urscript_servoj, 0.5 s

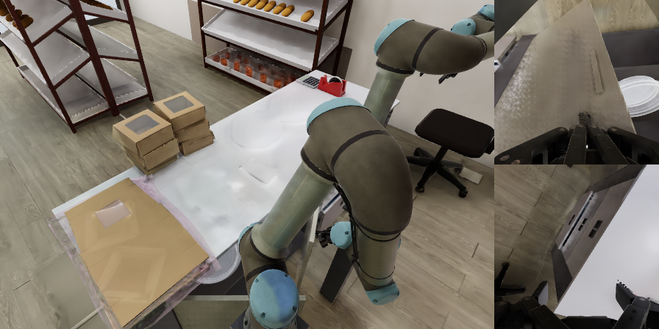R joints -10 -81 85 -95 -72 -39, 113 -891 689, 31 -6 -95, 83 50 24, 87. L joints -34 -69 142 -139 -54 -126, 87 -85 336, 67 -6 -74, 9 100 0, 1. Camera -142 542 1275, 51 -52 -68, -71 -70 0
servoj([-0.1788, -1.4216, 1.4917, -1.6571, -1.2536, -0.6860]) # right
rq_move(0) # right
servoj([-0.5997, -1.2048, 2.4715, -2.4296, -0.9384, -2.2038]) # left
rq_move(253) # left

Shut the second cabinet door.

servoj([-0.5320, -1.2059, 2.5184, -2.5155, -0.9203, -2.1463]) # left
rq_move(255) # left
